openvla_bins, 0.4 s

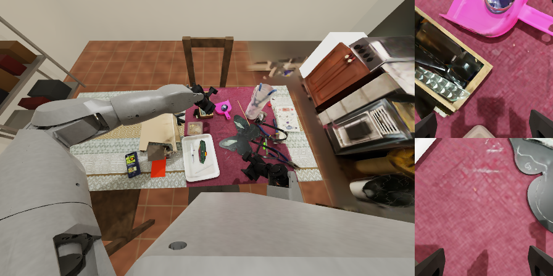R 218 155 652, -34 5 94, 65 -71 28, 69. L 1 -191 742, 27 8 96, 73 64 -26, 76. Base. Head 0 68. Camera 766, 0 -38 -93

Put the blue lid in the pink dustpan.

128 128 128 128 128 128 197 118 139 117 131 131 127 226 128 128 128 128 128
